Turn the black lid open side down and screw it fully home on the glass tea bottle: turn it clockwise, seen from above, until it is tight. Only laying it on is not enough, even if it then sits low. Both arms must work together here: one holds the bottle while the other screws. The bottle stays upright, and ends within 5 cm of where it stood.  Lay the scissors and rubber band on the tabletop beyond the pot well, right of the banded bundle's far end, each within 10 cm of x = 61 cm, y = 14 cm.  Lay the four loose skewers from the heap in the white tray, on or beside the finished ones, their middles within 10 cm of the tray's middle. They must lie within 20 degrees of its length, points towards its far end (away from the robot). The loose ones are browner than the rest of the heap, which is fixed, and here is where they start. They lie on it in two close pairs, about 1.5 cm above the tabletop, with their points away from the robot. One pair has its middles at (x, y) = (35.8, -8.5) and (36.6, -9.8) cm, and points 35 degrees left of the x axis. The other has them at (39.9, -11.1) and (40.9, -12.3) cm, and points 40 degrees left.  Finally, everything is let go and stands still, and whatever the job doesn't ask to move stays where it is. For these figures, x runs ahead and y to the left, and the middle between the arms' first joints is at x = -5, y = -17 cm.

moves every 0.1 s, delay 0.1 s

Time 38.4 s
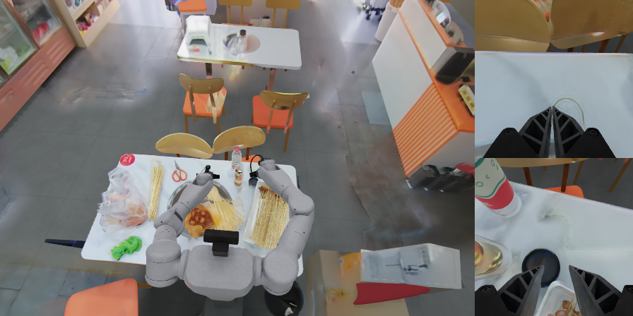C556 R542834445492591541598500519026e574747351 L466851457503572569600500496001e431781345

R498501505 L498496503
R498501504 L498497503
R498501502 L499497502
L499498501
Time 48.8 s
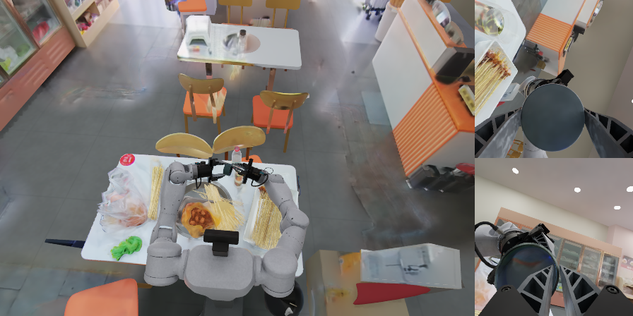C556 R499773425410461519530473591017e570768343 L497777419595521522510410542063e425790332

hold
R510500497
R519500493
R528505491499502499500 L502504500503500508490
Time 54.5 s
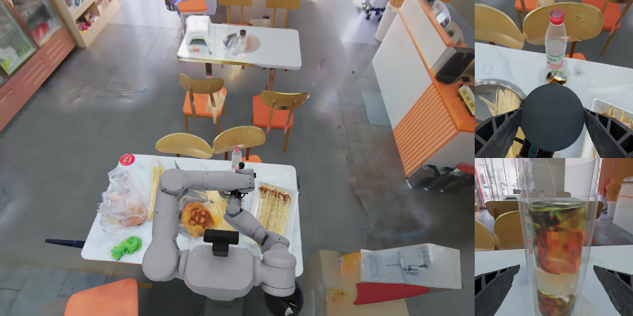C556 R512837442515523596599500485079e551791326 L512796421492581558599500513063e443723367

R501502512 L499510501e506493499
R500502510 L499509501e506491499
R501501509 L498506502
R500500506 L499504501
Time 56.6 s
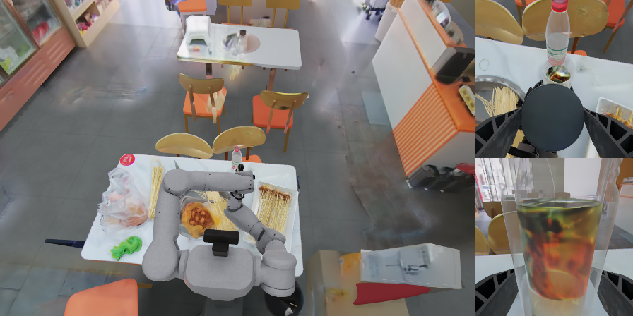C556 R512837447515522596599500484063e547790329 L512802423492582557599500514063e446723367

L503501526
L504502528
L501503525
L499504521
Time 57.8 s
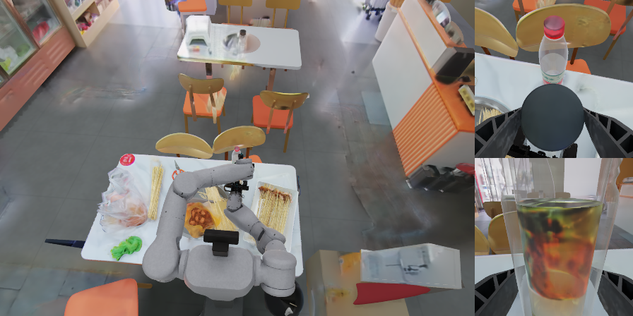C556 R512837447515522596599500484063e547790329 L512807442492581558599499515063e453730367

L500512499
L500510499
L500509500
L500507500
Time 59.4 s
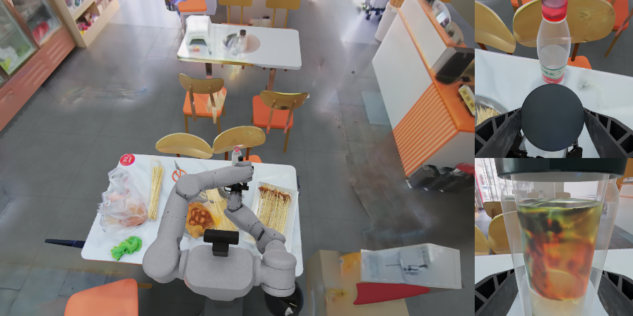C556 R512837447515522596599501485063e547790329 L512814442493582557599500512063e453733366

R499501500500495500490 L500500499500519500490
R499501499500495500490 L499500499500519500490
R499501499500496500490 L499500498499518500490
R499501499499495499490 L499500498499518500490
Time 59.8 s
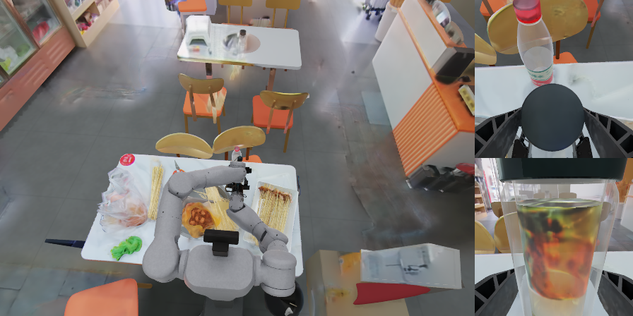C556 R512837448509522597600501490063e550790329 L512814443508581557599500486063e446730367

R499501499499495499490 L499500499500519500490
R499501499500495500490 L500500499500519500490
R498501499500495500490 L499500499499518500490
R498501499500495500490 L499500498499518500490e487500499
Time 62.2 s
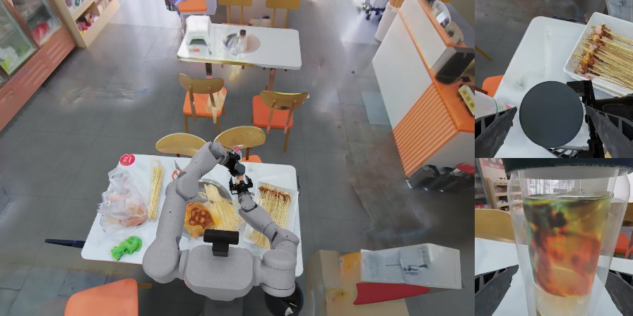C556 R510838447481523596598501519082e562788327 L513814441556582511519500402079e449734367

R505494483 L483473500
R505495481 L482469499
R504496483 L485472500
R504496483 L487476500
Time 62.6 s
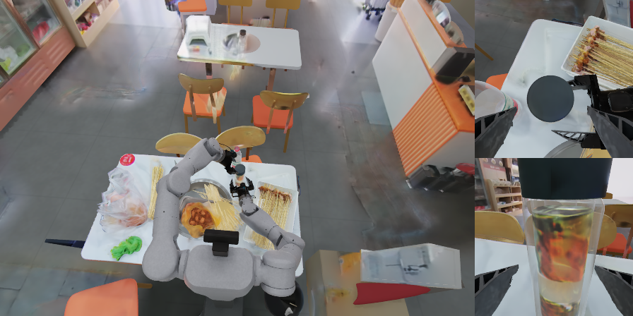C556 R512835441482523596598501519082e568788323 L507805440556582511519500402079e441726367

R504495483 L489480499
R504496485 L490483499e485492498
R503497488 L492487499e488495498
R502497490 L497491500
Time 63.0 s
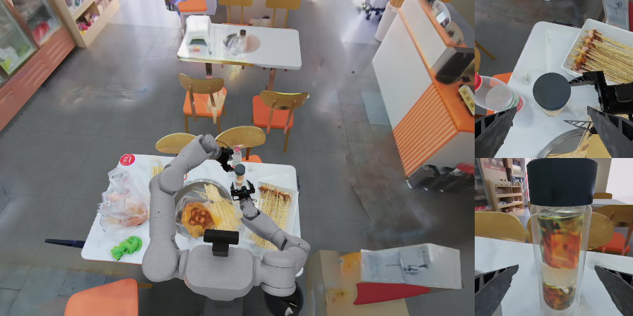C556 R513833435482523596598501519082e573788319 L503798440556582511519500402079e436721366

R502498491 L499496500
R501498493
R502499494 L500498501
R501498494 L499498502
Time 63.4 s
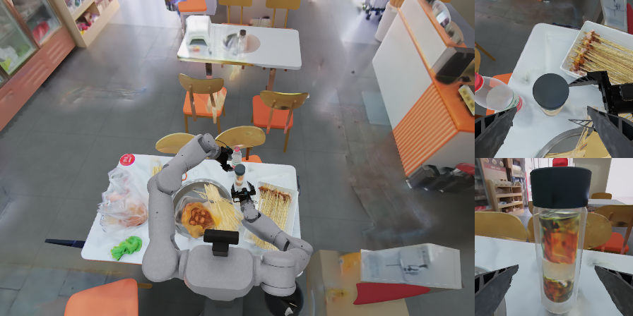C556 R514832432482523596598501519082e575787317 L502797439556582511519500402079e435720366

R502498494 L500498501
R501498495
R501499496
R500500498
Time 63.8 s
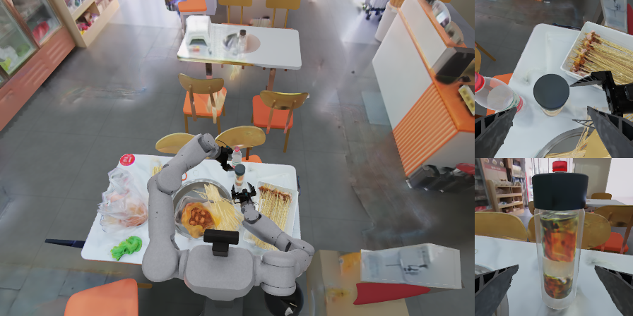C556 R514831430482523596598501519082e577787316 L502797440557582511519500402079e435720366

hold
hold
hold
hold
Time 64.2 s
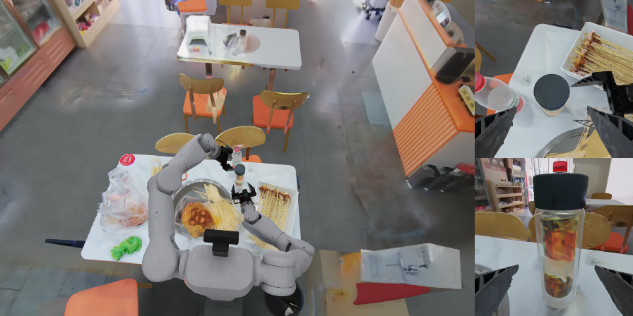C556 R514831429482523596598501519082e577787316 L502797440557582511520500402079e435720366

hold
hold
hold
hold
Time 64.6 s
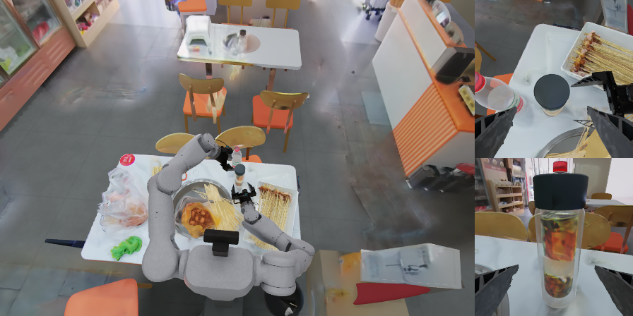C556 R514831429482523596598501519082e577787316 L502797440557582511520500402079e435720366

hold
hold
hold
hold
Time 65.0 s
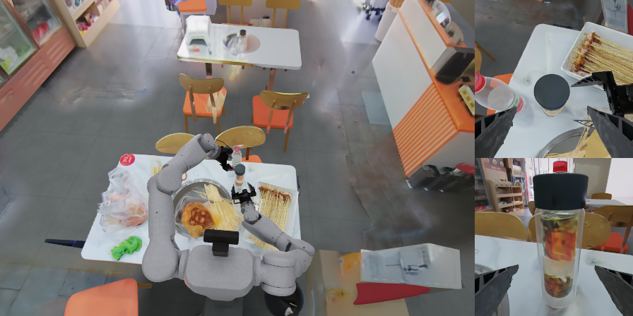C556 R514831429482523596598501519082e577787316 L502797440557582511520500402079e435720366

done
